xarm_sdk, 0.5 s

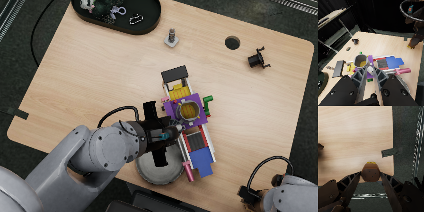R 176 -215 46, 0 1 -100, -14 -99 -1, 45. L 273 39 177, 53 -48 -69, -82 -50 -28, 12. Camera 93 23 937, 27 9 -96, 33 -95 0
right.set_servo_cartesian([175.7, -215.1, 46.2, -179.4, -0.1, -7.9])
right.set_gripper_position(487)
left.set_servo_cartesian([272.9, 39.0, 176.7, -158.0, -41.6, -73.6])
left.set_gripper_position(130)

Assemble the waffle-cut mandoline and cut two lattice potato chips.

right.set_servo_cartesian([175.5, -214.8, 46.2, -179.4, -0.2, -7.9])
right.set_gripper_position(0)
left.set_servo_cartesian([275.8, 32.4, 173.3, -160.9, -43.0, -69.8])
left.set_gripper_position(0)
